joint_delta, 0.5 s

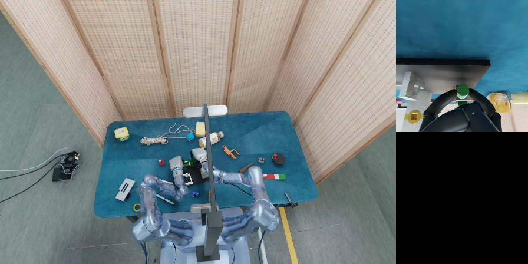R joints 64 -115 43 -72 -10 48 -75, 463 45 64, -17 67 -73, 97 24 0, 28, tips -31 99 111, -51 120 134, -52 87 95, -55 85 65, -70 83 53. L joints -66 -111 -15 -78 4 80 29, 448 102 28, 21 -67 -71, 96 29 1, 16, tips 18 102 110, 43 112 136, 38 76 82, 48 74 63, 62 70 51. Camera -181 36 1406, 54 -2 -84, -6 -100 -1

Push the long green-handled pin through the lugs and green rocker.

R500500500500500500500507t500500499i500499500 L495494496506497500503484t500500500i500500500l500500500
